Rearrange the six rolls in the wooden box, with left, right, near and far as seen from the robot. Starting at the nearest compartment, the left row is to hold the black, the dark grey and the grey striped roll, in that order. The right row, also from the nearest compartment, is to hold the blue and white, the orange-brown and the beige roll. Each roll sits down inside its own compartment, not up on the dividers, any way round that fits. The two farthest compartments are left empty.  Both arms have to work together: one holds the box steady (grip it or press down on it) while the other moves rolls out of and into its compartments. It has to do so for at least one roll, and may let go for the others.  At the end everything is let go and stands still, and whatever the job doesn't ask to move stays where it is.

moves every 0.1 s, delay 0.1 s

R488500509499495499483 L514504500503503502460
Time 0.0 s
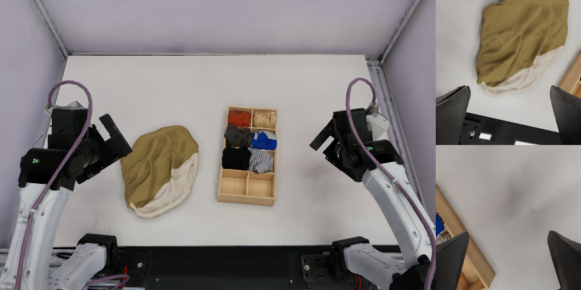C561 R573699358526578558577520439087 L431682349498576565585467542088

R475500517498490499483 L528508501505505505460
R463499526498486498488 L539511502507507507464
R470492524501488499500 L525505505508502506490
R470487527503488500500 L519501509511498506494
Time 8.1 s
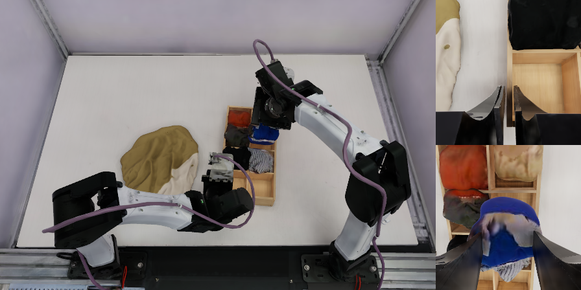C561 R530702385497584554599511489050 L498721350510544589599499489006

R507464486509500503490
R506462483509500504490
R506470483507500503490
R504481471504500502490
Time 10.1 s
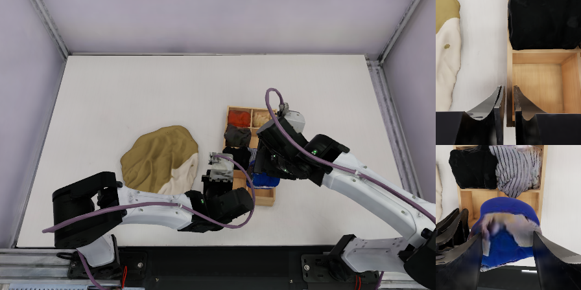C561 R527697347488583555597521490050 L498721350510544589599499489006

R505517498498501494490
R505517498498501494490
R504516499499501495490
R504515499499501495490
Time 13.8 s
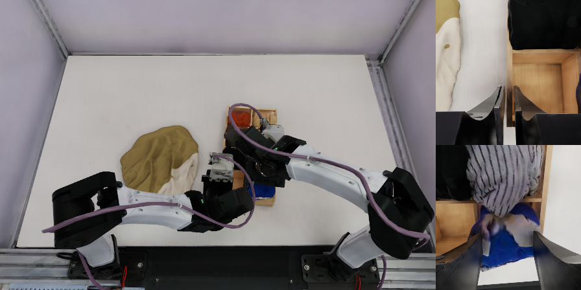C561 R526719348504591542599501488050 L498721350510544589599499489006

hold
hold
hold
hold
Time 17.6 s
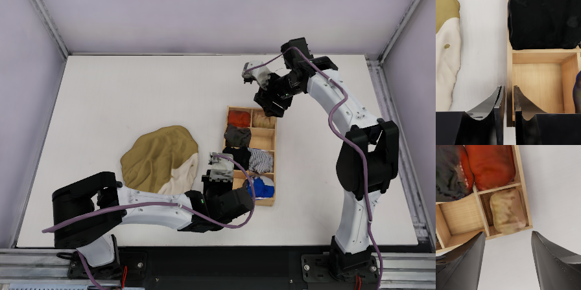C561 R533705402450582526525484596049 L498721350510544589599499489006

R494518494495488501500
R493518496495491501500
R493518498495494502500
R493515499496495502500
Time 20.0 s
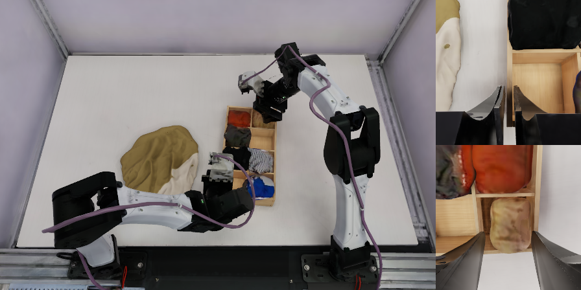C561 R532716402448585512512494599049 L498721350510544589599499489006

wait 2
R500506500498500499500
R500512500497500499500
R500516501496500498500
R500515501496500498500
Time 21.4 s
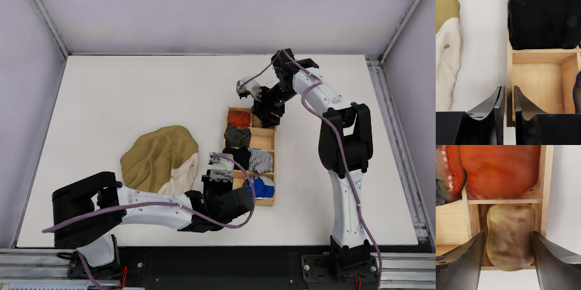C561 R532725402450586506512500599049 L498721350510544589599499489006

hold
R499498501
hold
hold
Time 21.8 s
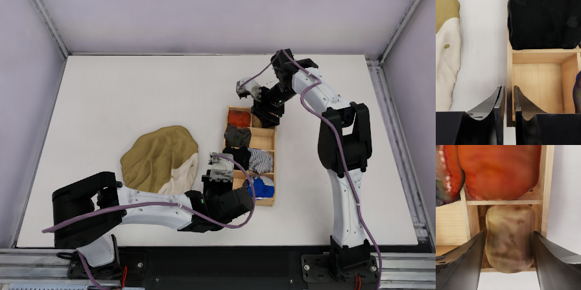C561 R532725402450586506512500599049 L498721350510544589599499489006

hold
hold
hold
hold
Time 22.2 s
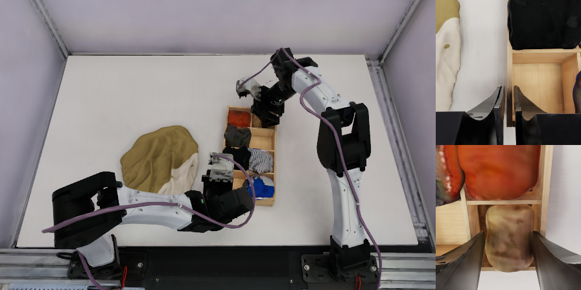C561 R532725402450587505512501599049 L498721350510544589599499489006

hold
hold
hold
hold
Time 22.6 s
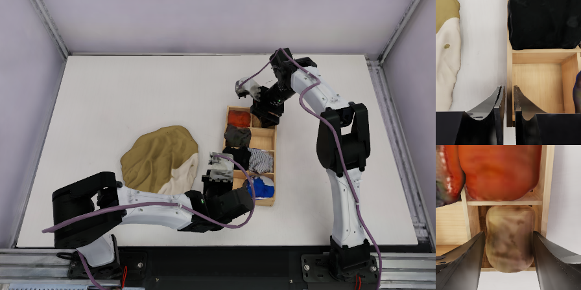C561 R532725402451587505512501599049 L498721350510544589599499489006

R500500500500501500460
R500500500500501500460
R500500500500500500461
R500501500501500500465
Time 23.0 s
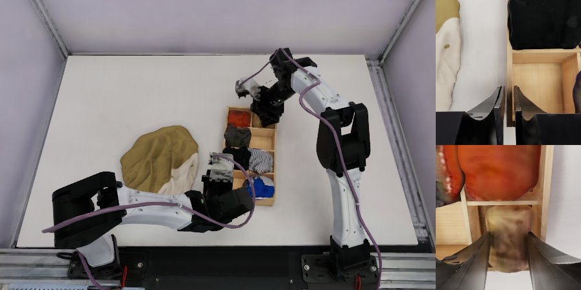C561 R532725402451587505512501599036 L498721350510544589599499489006

R500500500501500500465
R500500500501500500465
R501486498503500501490
R502471497507500503490
R502457496510500504490
R502443496513500505490
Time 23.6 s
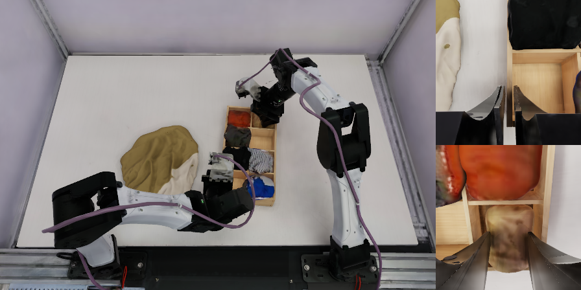C561 R532723401451587506512500599036 L498721350510544589599499489006

R502433498515500506490
R502433497515500506490
R502444483513500506490
R501454469511500506490
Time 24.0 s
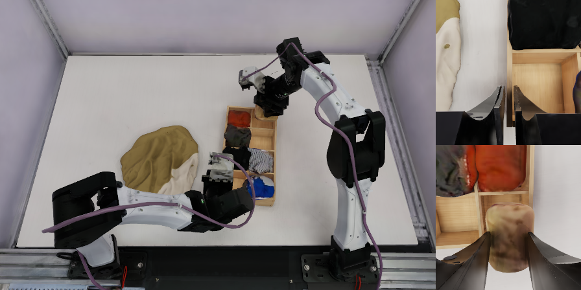C561 R532706401447583518512486598036 L498721350510544589599499489006

R499473457507500506490
R494482459506499506490
R490490466506499506490
R490494479505499505490
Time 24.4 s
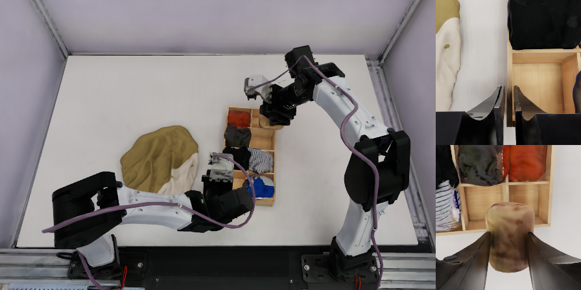C561 R533702387446582520513485598036 L498721350510544589599499489006

R492501491503500504490
R493504500502500503490
R494508502500500502490
R495510501
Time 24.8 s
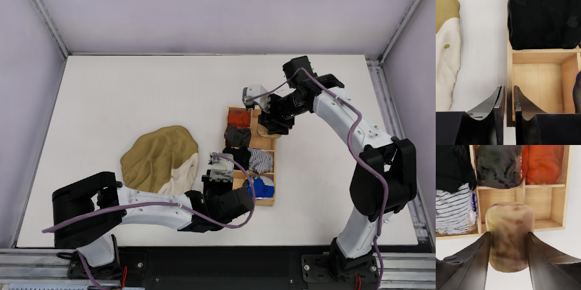C561 R532704382445581519513485598036 L498721350510544589599499489006

R496511501499500501490
R496514501498500500490
R497513501
R497513501498500500490
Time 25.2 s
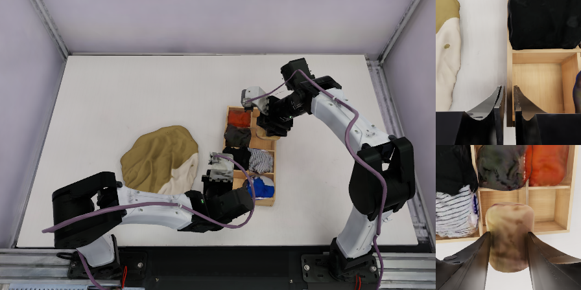C561 R531706382446582518513487598036 L498721350510544589599499489006

R498512501
R498510502499500500490
R498508501
R499506502
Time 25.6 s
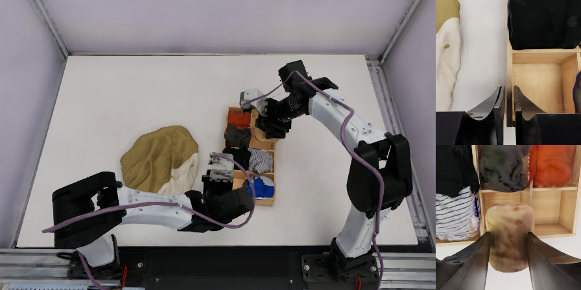C561 R531709382446583516512489599036 L498721350510544589599499489006

R499504502
R499503502
R499503502
R499503501
R500503501
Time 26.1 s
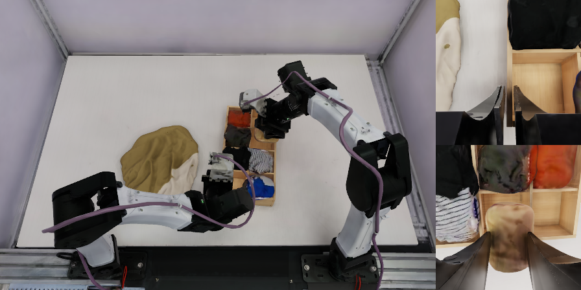C561 R530709382446583516512488599036 L498721350510544589599499489006

hold
hold
hold
hold
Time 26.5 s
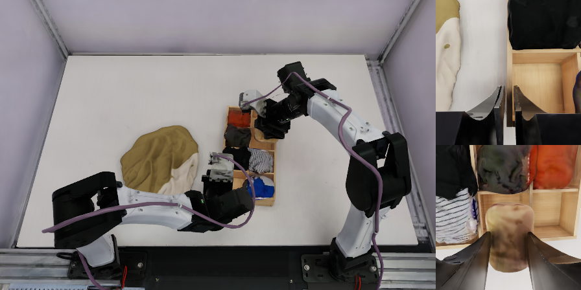C561 R530710382446582517512488599035 L498721350510544589599499489006

hold
R499511500496500499490
R499520501494500498490
R498526502493500497490
R498518502495500498490
R498511502497500498490
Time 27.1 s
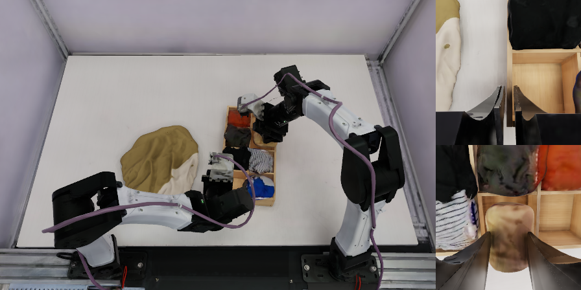C561 R530718382448585510512496599035 L498721350510544589599499489006

R499506504498500498490
R498506504
R498506505498500498490
R499504506
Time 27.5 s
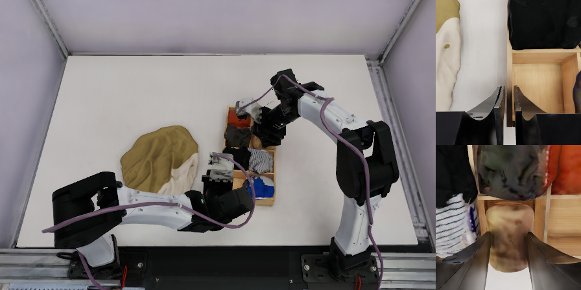C561 R530722381449586507512499599035 L498721350510544589599499489006

R499502506500500499490
R499501506500500499490
R499501506500500498490
R499499506
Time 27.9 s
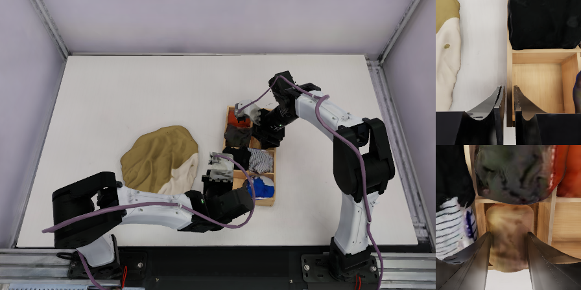C561 R530724381450586505512501599035 L498721350510544589599499489006

R499498506
R499498505
R499498505
R499497504
R499497504
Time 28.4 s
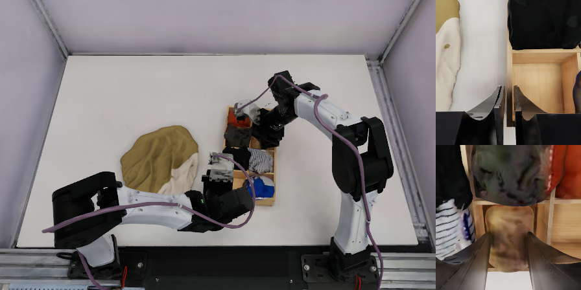C561 R529725382450587505512501599035 L498721350510544589599499489006

R500498504
R501498502
R501498501
hold
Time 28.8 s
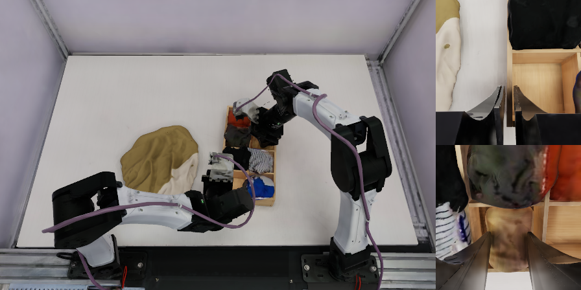C561 R529725383451587506512500599035 L498721350510544589599499489006

hold
hold
hold
R500499499500500501516
R500499500500500501516
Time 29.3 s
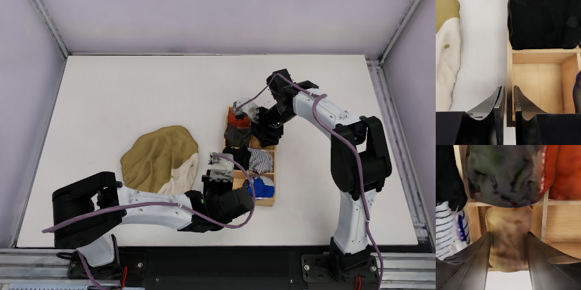C561 R529724383451587506512500599035 L498721350510544589599499489006

R500499500500500501516
hold
hold
hold
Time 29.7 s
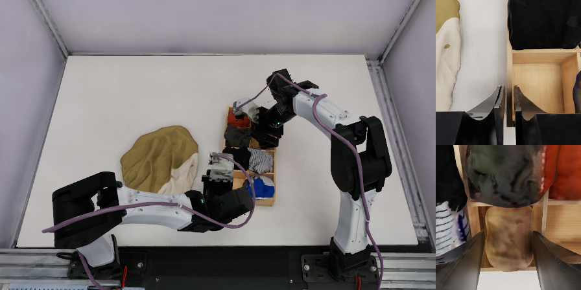C561 R529724383451587506512500599050 L498721350510544589599499489006

hold
R500484499504500503500
R500469499507500504500
R500468498507500504500
R500457496510500506500
R500454495511500506500
R500465494508500505500
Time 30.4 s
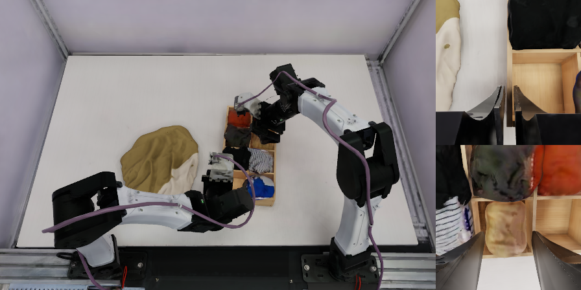C561 R529714384448584514512491599050 L498721350510544589599499489006

R497470492505508505519 L500500500500500500524
R494477489501515505519 L500500500500500500524
R492484488498521505514 L499485500500500500531
R490486491499524505500 L497468502502499501513
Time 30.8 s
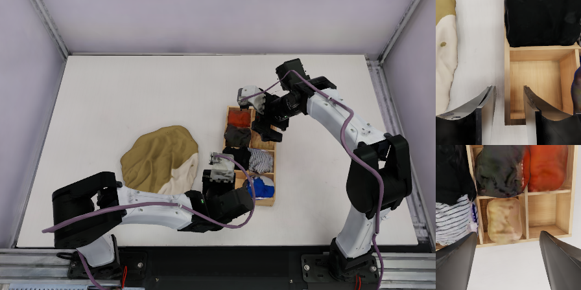C561 R528706382446582520519488598069 L499721349512546588599498488029

R490490495500521504500 L497460503503499500508
R492495497499522503500 L494449504503497498500
R493496499499523503500 L487450504502496498500
R493497499499522502500 L483457503500496500500
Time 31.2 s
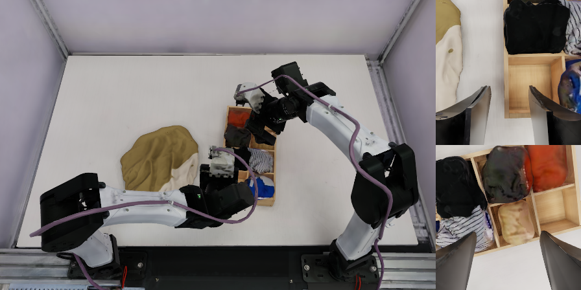C561 R525704379448581528538493592069 L499710349513546588599496487039

R493496498499522502500 L472465502498494499540
R493495499500522503500 L461472504496491498540
R494496499500522503500 L452477505494489497536
R494496498500522503500 L449479505493488495510
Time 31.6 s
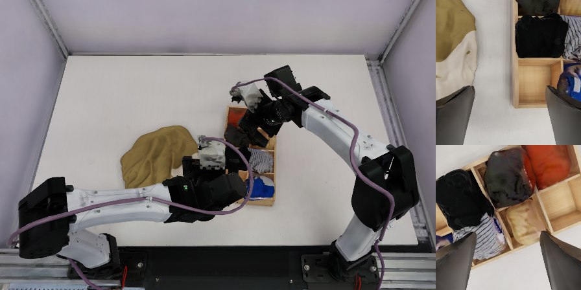C561 R523704377453582533553496585069 L491701349511549586599492492081

R493495499500522503500 L449482504493488495506
R493495499500523503500 L448485503492488495500
R493495499500523503500 L448488502492489495500
R493495499500523503500 L447490501491489495500
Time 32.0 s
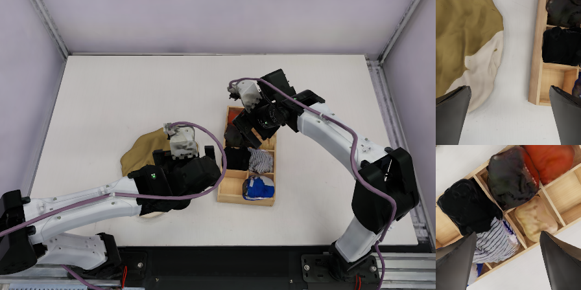C561 R520704376458583537567500574069 L477694350506555583598483504086

R494495499501523503500 L448491500491489495500
R494494500501523503500 L449493499490490496500
R494494500501523503500 L450494498490490497500
R494494500501523503500 L451492498490491496500
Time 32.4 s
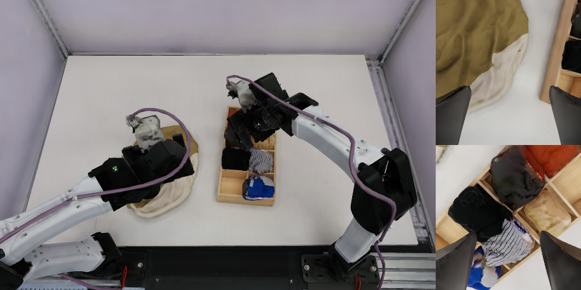C561 R518704374464584540577503563069 L463691350502561579596475517086

R494494500501523503500 L453489498490492496500
R494494500501523503500 L454485499491494495500
R494493500501524502500 L456484498491495495500
R494493500501524502500 L457485498491496495500
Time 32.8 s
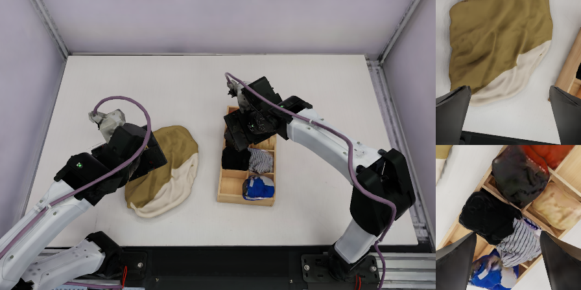C561 R515705372471585544588506547069 L445687350496570571589470535086

R494493501501524502500 L459486497491497495500
R494495502501523502500 L463487497492499495500
R497497503501519501500 L476490497494502497500
R496499502500521501500 L490493498496505499500
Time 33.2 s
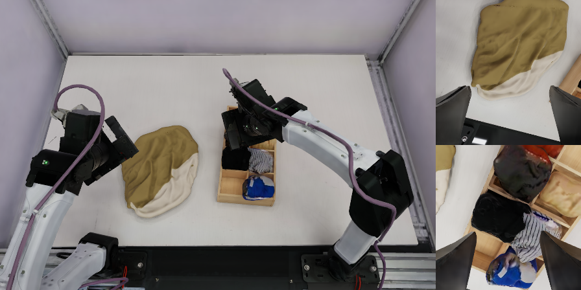C561 R513703370476585547594509533069 L432684350494575566582466546086

R494501501499524501500 L500496500499507501500
R492502499498528501500 L501496502500506502500
R491504498497531500500 L499496504501503503500
R495509499498526498500 L497496504501502503500
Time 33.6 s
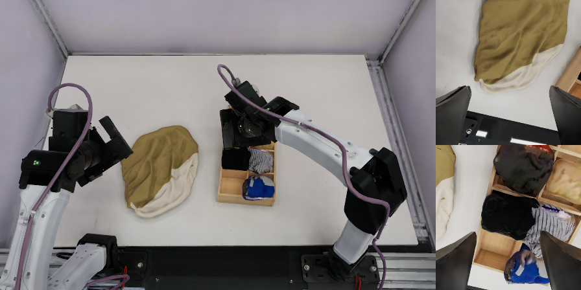C561 R510704369483587547598511515069 L432683348499577564583465543086

R499512501498521497500 L496495505502501503500
R503513503499515496500 L496495505502501503500
R503511504500512496500 L497496504
R501508506502510497500 L497497503
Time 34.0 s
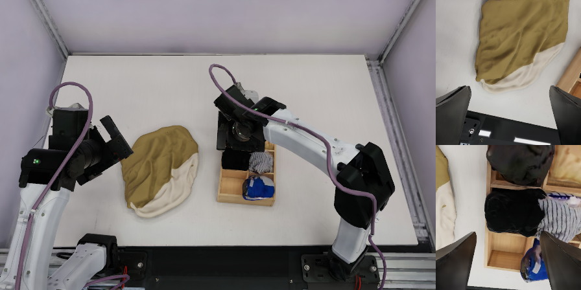C561 R509707368492590543600510498069 L432683349499577564585466541086

R500507505502508497500 L497498503
R500507505502507496500 L497498503
R500507505502507496500 L498499503
R501505506503506496500 L498499502
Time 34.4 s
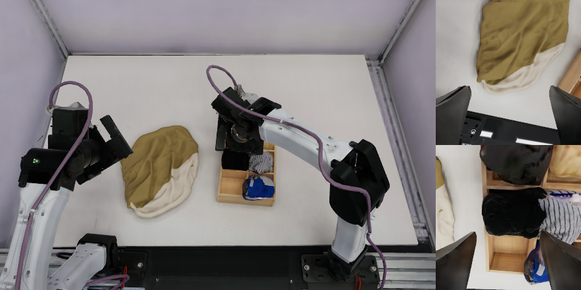C561 R508710367496591541599508492069 L432683349499577564585467541086

R501502505504505497500 L499499502
R501500506504504497500
R501499506504503498500
R501499506504503497500
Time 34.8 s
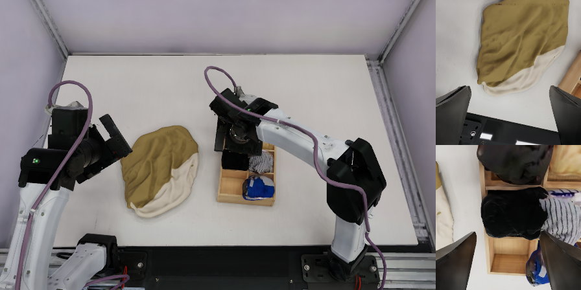C561 R508711367497591541599507491069 L431682349498576565585467541086

R502499506504503497500
R501499505504503498500
R501500504503502498500
R501500503
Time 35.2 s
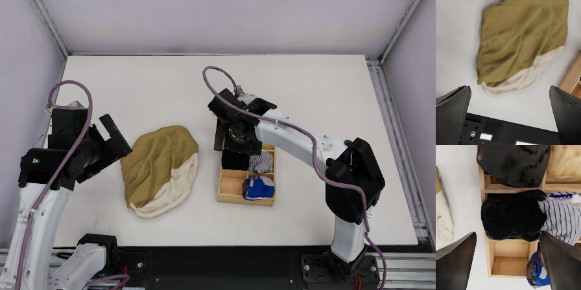C561 R508711368500590543599506489069 L431682349498576565585467541086

R501500502
hold
hold
hold
